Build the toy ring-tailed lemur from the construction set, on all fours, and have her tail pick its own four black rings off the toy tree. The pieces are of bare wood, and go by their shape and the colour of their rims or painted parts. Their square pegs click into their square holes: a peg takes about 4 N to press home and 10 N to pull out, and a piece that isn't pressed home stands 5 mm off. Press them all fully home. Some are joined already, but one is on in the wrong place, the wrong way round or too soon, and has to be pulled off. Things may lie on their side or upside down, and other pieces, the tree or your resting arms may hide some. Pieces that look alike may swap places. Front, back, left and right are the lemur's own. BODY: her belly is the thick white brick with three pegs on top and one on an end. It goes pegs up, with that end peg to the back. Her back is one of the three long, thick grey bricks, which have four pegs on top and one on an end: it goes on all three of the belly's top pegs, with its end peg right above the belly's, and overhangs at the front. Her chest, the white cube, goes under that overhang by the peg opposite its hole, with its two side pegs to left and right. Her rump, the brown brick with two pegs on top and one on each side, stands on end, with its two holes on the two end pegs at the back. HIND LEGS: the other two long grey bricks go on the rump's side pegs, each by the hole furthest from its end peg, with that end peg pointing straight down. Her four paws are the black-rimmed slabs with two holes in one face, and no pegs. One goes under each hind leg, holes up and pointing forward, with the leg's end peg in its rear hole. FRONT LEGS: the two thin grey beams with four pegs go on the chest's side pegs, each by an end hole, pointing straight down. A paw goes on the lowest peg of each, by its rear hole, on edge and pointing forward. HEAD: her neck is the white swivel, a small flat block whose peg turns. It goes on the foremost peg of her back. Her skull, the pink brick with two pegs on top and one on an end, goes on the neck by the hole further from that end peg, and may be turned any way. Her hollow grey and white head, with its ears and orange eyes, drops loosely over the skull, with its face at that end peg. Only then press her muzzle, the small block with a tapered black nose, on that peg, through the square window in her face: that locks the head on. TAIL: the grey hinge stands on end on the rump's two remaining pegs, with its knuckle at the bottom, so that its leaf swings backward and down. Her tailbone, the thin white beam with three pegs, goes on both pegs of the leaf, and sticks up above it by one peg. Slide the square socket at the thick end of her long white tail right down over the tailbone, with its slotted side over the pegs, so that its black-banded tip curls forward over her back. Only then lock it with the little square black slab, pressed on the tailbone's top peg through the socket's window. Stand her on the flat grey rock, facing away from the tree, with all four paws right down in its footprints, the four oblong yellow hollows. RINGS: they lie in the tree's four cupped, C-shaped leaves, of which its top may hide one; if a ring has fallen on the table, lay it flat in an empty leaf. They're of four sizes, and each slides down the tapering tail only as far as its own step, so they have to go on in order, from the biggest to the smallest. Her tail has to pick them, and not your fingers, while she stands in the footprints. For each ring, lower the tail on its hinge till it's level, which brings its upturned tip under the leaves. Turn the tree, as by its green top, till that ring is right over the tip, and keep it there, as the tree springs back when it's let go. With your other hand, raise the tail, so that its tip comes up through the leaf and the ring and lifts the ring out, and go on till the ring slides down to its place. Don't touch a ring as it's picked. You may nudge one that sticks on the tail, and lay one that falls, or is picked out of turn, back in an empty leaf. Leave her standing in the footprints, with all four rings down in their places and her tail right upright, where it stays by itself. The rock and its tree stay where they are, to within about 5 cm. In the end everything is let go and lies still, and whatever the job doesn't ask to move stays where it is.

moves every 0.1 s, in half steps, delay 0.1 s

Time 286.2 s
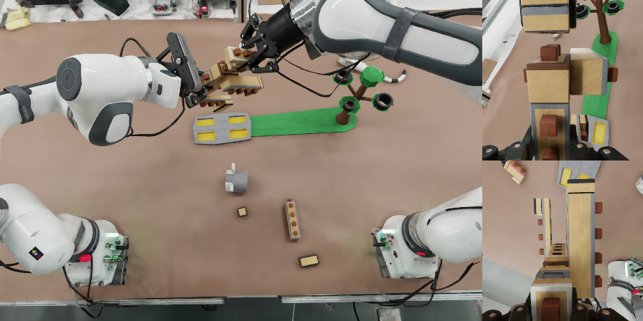C570 R497646362429571499531530410031e627593277 L478664361552572546533533412031e363595253

R496504499500498500490
R491508499
R493508498
R494504500
R496502501
hold
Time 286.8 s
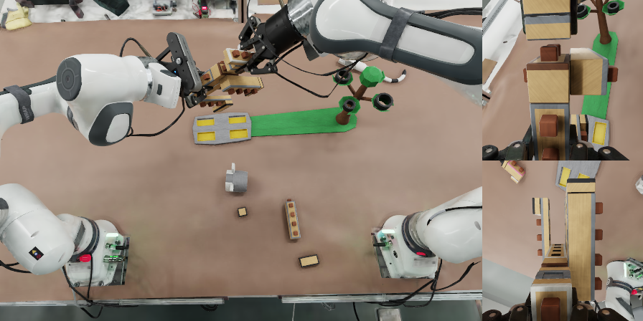C570 R497648362430571498532530410031e627593278 L478664361552572546533533412031e363595253

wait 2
R496500499
R494504500
R496504499
R496504499
hold
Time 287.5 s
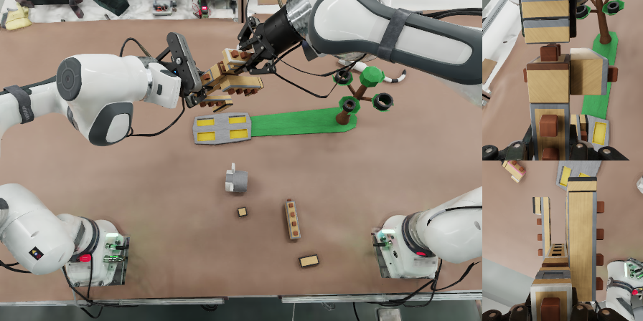C570 R496648362429571498532530410031e626593279 L478664361552572546533533412031e363595253

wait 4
R498502501
R496504501
R496504499
R494506500
R496506499
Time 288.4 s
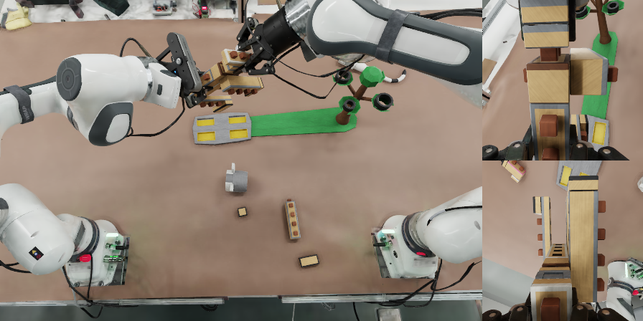C570 R495648362429571498532530410031e626593279 L479664361552572546533533412031e363595253

R494506500
R494508500
R489514498 L509488501501500497490
R483522495 L517478500504502494490
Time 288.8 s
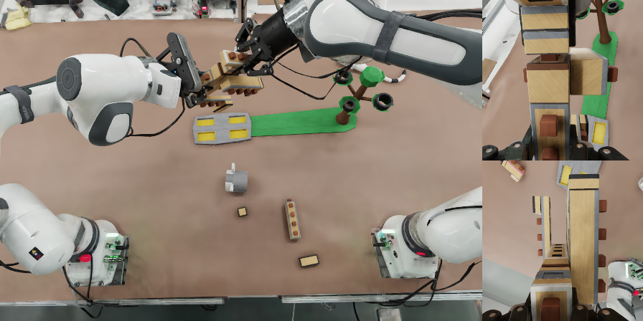C570 R495649362429571499532530410031e626593279 L478664361552572546533533412031e363595253

R481528494497498499490 L526466501505502492490
R479534489 L536454500509502488490
R481532488 L538454499507502489490
R480534486497496497490 L542446499508502486490
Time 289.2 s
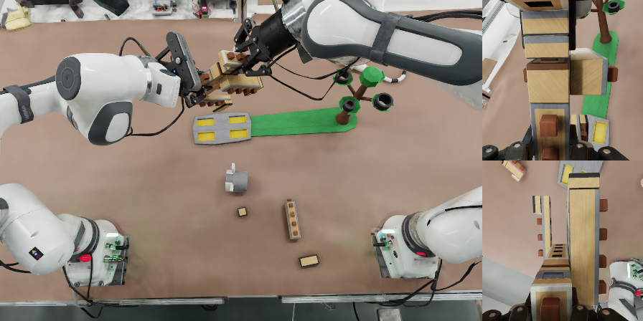C570 R494650363429570499531531410031e625594280 L478664362552572546533533412031e363595253

R480536486497496497490 L547440500510502486490
R479538484496494495490 L551434500511504483490
R479540484496494495490 L551434500511504483490
R477542483496494495490 L555428499511504483490
R475544484496494495490 L559424500513504483490
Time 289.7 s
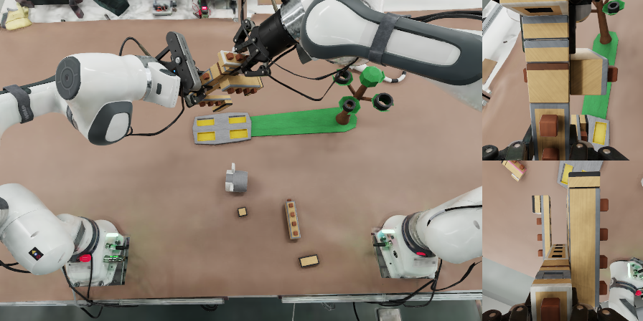C570 R493650363429570499531530410031e625594280 L478664362552572546533533412031e363595253

R474548482496494495490 L563420498514504480490
R472550481496494495490 L568414499514504480490
R472552481494494496490 L568412499514504480490
R472552481494494496490 L570412498514504480490
R471552479494494496490 L570412498514504480490
R471552479494494496490 L570412498514504480490
R472552481494494496490 L570412498514504480490
R471552479494494496490 L570412498514504480490
R471552479494494496490 L570412498514504480490
R471552479494494496490 L570412498514504480490
R471552479494494496490 L570412498514504480490
R471552479494494496490 L570412498514504480490
R471552479494494496490 L570412498514504480490
R471552479494494496490 L570412498514504480490
R471552479494494496490 L570412498514504480490
R479542482496494495490 L555430499511504483490
R482534485497496497490 L546444498510502486490
R487528488 L537456497507502489490
R490524489 L531466497505502492490
R490524489 L529466498505502492490
R495518491 L525474497504502494490
R497514492499498498490 L520478497504502494490
R499510492 L516484496503500497490
R502506493 L514488497
R504502494 L509494497501500497490
R507500495 L505498496500500500490
R509498497 L503502497
R509498497 L503502497
R509498497 L503502497
R509498497 L503502497
R509498497 L503502497
R509498497 L503502497
R509498497 L503502497
R509498497 L503502497
R508498497
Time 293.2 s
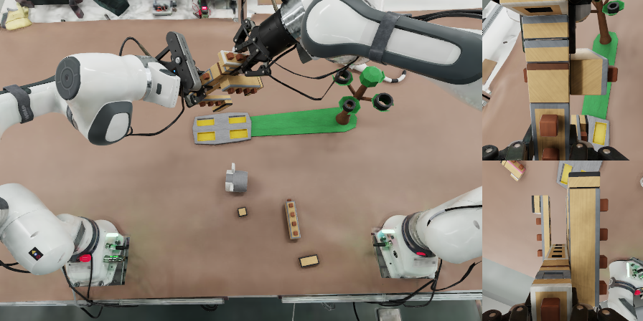C570 R494650363429570498532530410031e625594280 L478664362552572546533533412031e363595253

R506498498
R506498500
R506498500
R506498500502500499528
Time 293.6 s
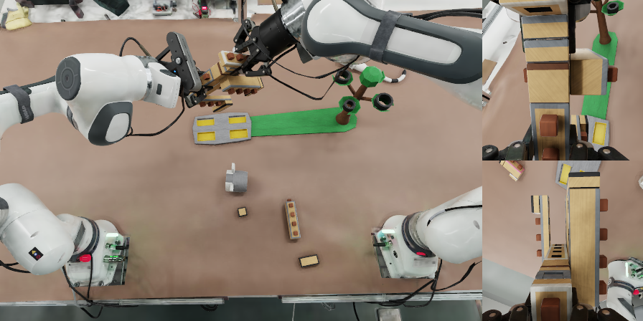C570 R494650362429570498532530410031e625594280 L478664362552572546533533412031e363595253

R506498500502500499528
R506498500502500499528
R506498500502502499519
R506500498502502499507 L497502503
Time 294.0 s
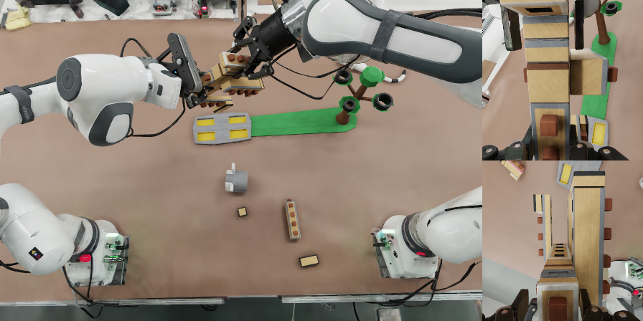C570 R494649363429570498533530410056e625594280 L479664361553572546532533411031e363595253

R506502498 L496502506
R506502498 L496502506
R506504498 L496500506
R506504498 L496500506
R506504498 L496500506
R506504498 L496500506
R506506498 L496500506
R506506498 L496500506
R506506498 L496500506
R506508498 L497500503
